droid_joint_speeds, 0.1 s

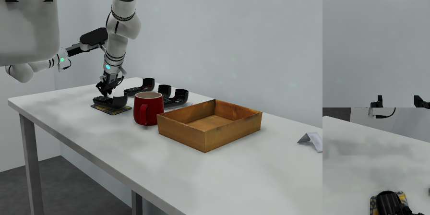R joints 74 127 -150 -32 94 18 -54, 372 196 53, 25 63 -74, 95 -3 30, 12. L joints -18 -118 32 8 -141 -74 161, 466 426 187, 97 15 17, 15 -99 3, 62. Camera -302 -812 362, 65 71 -29, 74 -68 0

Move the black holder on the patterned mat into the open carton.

[0.46, -0.38, -0.81, -0.75, -1.27, -0.21, 2.67, 0.80, 0.00, 0.00, 0.00, 0.00, 0.00, 0.00, 0.00, 0.00]
